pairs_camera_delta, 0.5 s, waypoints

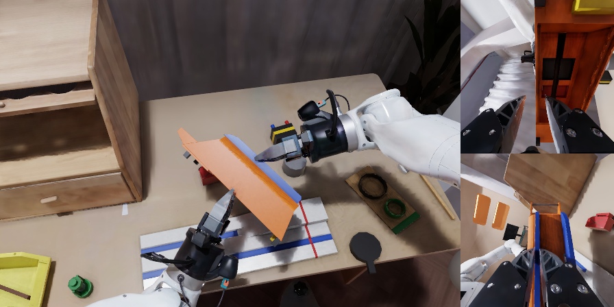R 66 12 685, -96 27 8, 14 18 97, 8. L -3 82 663, 49 -87 9, 14 18 97, 32. Camera 817, 0 -55 -84

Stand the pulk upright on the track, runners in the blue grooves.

R: position x=+0 y=+0 z=+0 rotation rx=+0.1 ry=+0.0 rz=-0.1 grip=-8 | L: position x=+11 y=-20 z=+3 rotation rx=+0.0 ry=+0.0 rz=-0.1 grip=+1
